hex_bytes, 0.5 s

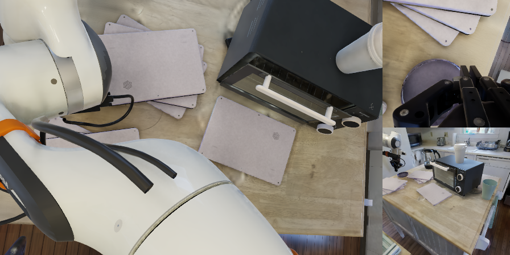R -154 658 113, -20 95 -23, -95 -25 -21, 8. Camera 735, 26 96 8, 97 -26 0

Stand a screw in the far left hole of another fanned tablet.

7177697DA9C3743452E7B
